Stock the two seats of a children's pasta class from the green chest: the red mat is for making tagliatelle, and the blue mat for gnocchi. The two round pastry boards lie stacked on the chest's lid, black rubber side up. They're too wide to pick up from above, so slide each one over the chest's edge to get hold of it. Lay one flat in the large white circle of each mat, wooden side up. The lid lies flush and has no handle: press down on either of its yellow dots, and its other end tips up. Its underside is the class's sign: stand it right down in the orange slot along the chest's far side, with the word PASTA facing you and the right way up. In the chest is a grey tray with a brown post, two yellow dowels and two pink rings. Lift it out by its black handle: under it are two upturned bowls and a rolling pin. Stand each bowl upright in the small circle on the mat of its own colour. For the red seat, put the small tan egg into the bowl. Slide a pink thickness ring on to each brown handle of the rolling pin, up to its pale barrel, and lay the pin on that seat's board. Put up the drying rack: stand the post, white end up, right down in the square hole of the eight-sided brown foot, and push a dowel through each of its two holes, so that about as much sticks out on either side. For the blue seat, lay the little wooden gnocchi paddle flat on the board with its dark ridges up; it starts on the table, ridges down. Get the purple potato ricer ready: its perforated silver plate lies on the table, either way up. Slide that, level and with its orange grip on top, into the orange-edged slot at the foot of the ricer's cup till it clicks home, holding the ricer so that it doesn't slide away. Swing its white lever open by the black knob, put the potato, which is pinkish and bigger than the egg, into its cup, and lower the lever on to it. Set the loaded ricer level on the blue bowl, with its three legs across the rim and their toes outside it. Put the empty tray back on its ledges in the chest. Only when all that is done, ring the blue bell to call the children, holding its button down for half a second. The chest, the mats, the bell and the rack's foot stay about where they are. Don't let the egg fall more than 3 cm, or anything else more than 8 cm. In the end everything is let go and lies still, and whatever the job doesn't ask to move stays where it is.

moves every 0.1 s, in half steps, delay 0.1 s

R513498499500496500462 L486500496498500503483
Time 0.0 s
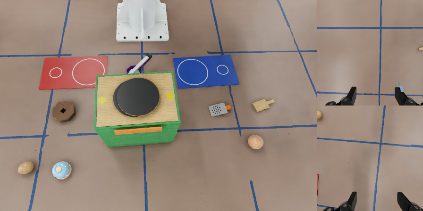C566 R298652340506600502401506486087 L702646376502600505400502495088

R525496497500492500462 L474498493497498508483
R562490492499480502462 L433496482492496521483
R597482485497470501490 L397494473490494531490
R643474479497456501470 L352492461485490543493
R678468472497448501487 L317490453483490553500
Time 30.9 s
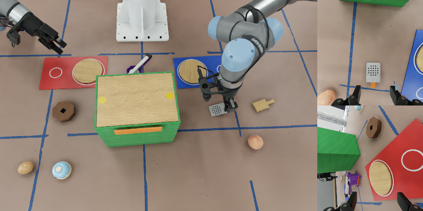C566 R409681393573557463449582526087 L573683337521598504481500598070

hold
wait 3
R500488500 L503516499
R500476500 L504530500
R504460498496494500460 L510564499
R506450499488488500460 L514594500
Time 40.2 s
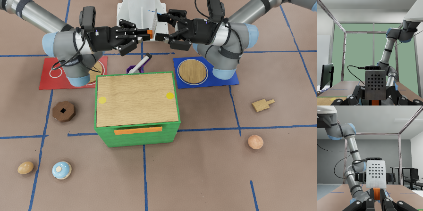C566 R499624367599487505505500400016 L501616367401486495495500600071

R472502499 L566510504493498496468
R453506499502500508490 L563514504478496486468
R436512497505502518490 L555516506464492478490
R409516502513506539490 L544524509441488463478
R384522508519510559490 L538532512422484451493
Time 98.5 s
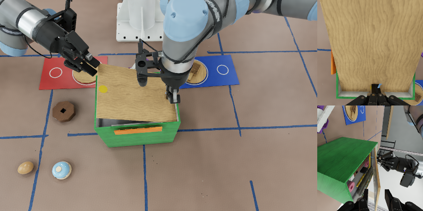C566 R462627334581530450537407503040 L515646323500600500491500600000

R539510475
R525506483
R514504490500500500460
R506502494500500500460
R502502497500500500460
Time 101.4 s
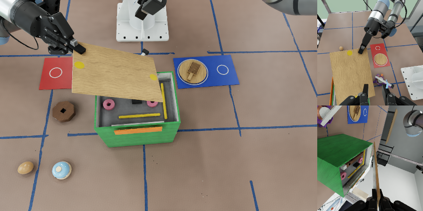C566 R454613339585526454540411523006 L492586351450586506510498599035

R447496585369434521494 L487460525499504513500
R484496589357434517494 L494480513500502507500
R517498589352438514494 L499490506
R553496578365448508494 L501496503
R580498569379456502494
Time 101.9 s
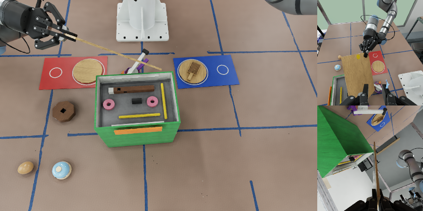C566 R449612351595511472530451582006 L489580356443582508513500599035

R579498552406468500494
R571498537428476498494
R551500525454484497494
R531500515472490499494
R519500507487494499494
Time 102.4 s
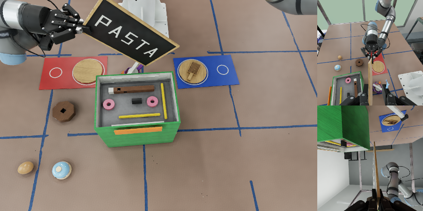C566 R459611359599501486514495599006 L490580356443582508513500599035

R510502504493498500494
R504502500
hold
hold
hold
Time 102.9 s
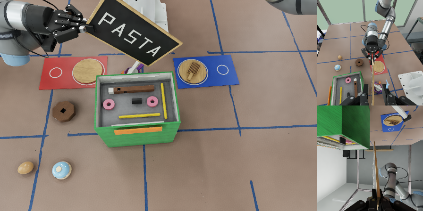C566 R461611359599500487513500599006 L490580356443582508513499599035

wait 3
L493510500
L488518500
L471542501
L458566502
L451576502
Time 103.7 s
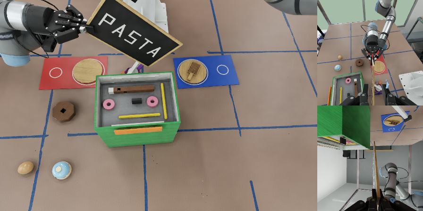C566 R461611359599500487513500599006 L488582356443582507513500599035

L450580504
L456570506
L464558505
L473540505
L483526504
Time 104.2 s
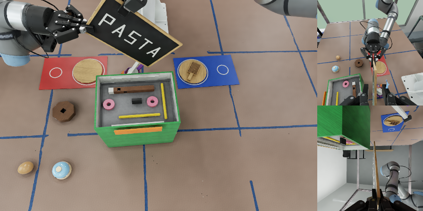C566 R461612359599500487513500599006 L482592356443582507513500599035

L491516504500500500465
L496508502500500500465
L497506501500500500465
L499504502
L499502502500500500475
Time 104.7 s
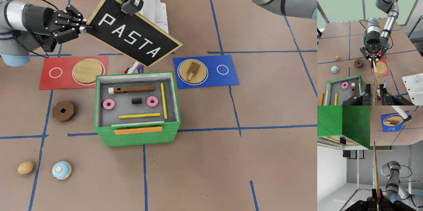C566 R461611359599500487513500599006 L480594356443582507513500599017

L500500500500500500490
L500500500500500500494
L500500500500500500494
L500500500500500500494
hold
R500498500500500500522
R500498500500500500522
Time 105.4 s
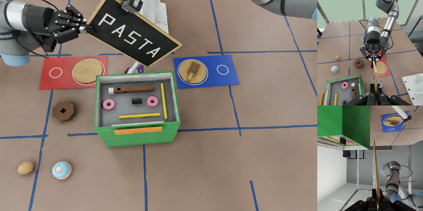C566 R461612359599501487513500599006 L480594356443582507513500599006

R500498500500500500522
R502498501500500500522
R487500501500500500518
R472502504
R438502508 L500484500
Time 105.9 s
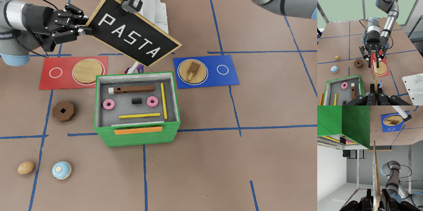C566 R460611359599500487513500599028 L480595356443582507513500599006

R407502513 L500470500
R401502511510504506538 L501462498504492498494
R403502508519508512538 L503454495508486498494
R415504501537518523538 L505454492520468491494
R426506494553526536538 L506456487529452488494
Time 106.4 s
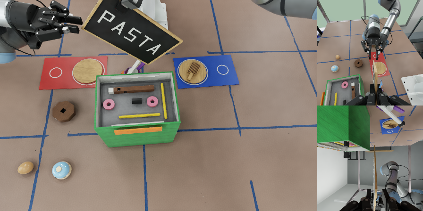C566 R449611361599503486514497599032 L480591356444582507510498599006

R427508478577542546529 L513454475543428480494
R424508464595556555514 L517454466552408474494
R417508443610574557500 L526458448559390471494
R411510428622590558500 L534462434562380468494
R407508411625606553500 L542470418561372467494
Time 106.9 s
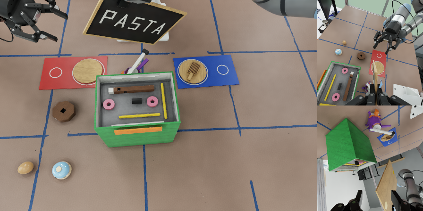C566 R438612356590535472540466585066 L482585352450587506471477593006

R405508400625618550500 L548476405561368467494
R405506391620628542500 L553486394558364468494
R410504384616638537500 L557494387553362467494
R411504378612648532500 L561502380551360468494
R414502378607656529500 L563510374546360468494
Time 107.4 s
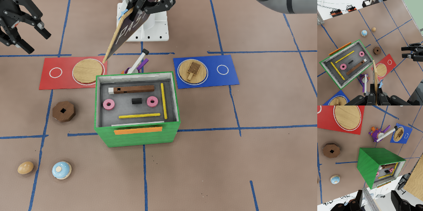C566 R426614341556574464583447520066 L489583338463593504417465543006

R418500378601664528500 L564516372542358470494
R421498382595670526500 L564522372538358470494
R426498392586668525500 L564530375532356471494
R435494405575662523500 L562536378530354471494
R446494424560642521500 L557542387525354471494
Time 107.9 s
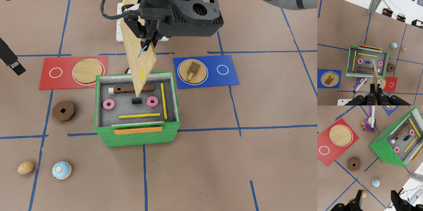C566 R414615323518596478568472432066 L499587319476597503408478468006

R457494440549622519500 L554546395523352472494
R468496456536592513500 L548550408518352471494
R477498469526568511500 L541554420513354472494
R487498480517544506500 L533552436509364475494
R491500487510526504500 L524550451505376477494
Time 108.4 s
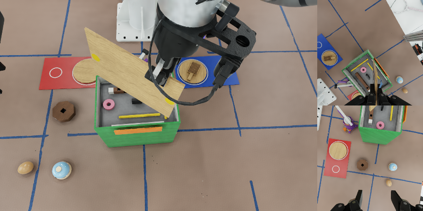C566 R408614314501600497518497402066 L507594304490599501455497411006

R495500492505514503500 L515546469504400482494
R498500496502508501500 L508540479501422487494
L503540488501448491494
L500542493499468494494
L498534496499482497494
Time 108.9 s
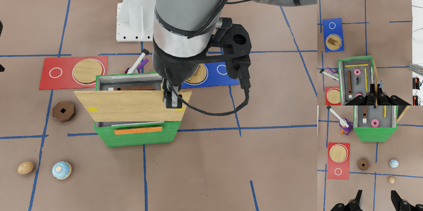C566 R407614313500600500510500400066 L509601299499600500504500400006

L498524499499492497494
L500516500
L500508500
L500506500
hold
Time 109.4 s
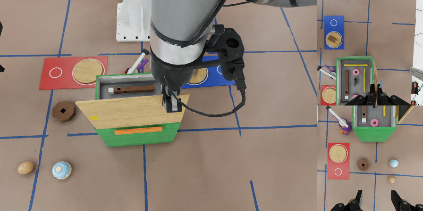C566 R407614313500600500509500400066 L509604299500600500509500400006

hold
hold
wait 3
L498506499
L498514496
L496522495
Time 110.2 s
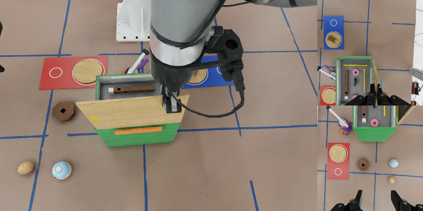C566 R407614313500600500509500400066 L509605299500600500509500400006

L496526495
L498526496
L499526497
L500528500
L500530500
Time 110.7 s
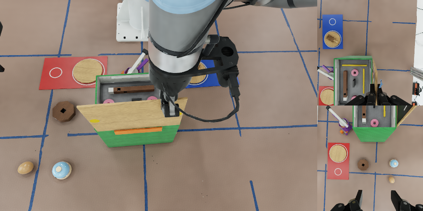C566 R407614313500600500509500400066 L509609298500600500509500400006

L500532500
L500532500
L500524500
L500518500
L500510500500498500524
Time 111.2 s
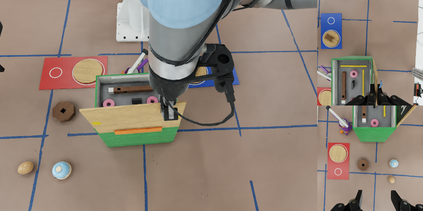C566 R407614313500600500509500400066 L509613298500600500509500400006

L500504500500498500524
L500502500500498500524
L500502500502500501524
L500502500500500500516
hold
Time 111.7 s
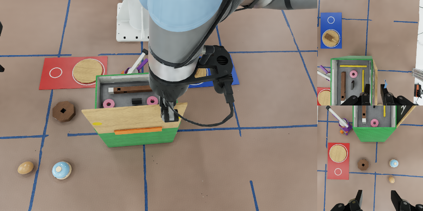C566 R407614313500600500509500400066 L509614298500600500510500400029

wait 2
L500484500
L500470500
L500438500
L498406499499502502500
L499404497499514502500
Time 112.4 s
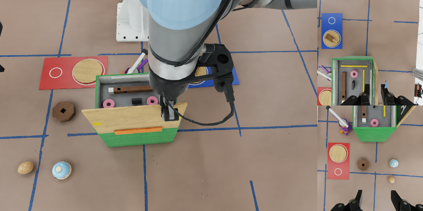C566 R407614313500600500509500400066 L509612299501600500509500400030

L498412499499526502500
L496430502500550500500
L495446504500570500500
L490462508500600500500
L487474513500626500500
